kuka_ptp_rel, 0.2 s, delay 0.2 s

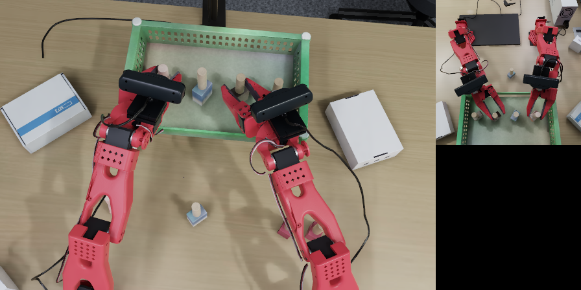R joints -26 38 -47 27 93, 361 -16 179, 87 40 -30, 43 -90 3, 32. L joints 13 34 -58 50 -93, 367 103 193, 88 -20 -44, 25 97 7, 31. Camera 4 7 831, 36 1 -93, 6 -100 2

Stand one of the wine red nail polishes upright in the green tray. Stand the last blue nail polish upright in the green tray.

R: PTP_REL {A1 0.11, A2 -7.39, A3 4.05, A4 3.67, A5 -0.09}
R: GRIP(32.4)
L: PTP_REL {A1 -0.03, A2 -5.95, A3 1.97, A4 3.64, A5 0.17}
L: GRIP(32.1)
